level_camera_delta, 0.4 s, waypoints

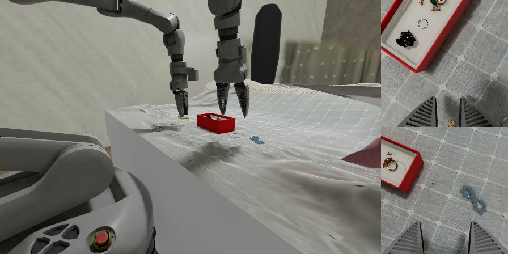R 154 107 649, 17 96 23, 81 0 -58, 73. L -33 152 895, 11 99 2, -45 7 -89, 34. Camera 221, 0 24 97, 100 0 0

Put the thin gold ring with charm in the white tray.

R500500500500500500501 L440539526498505513499
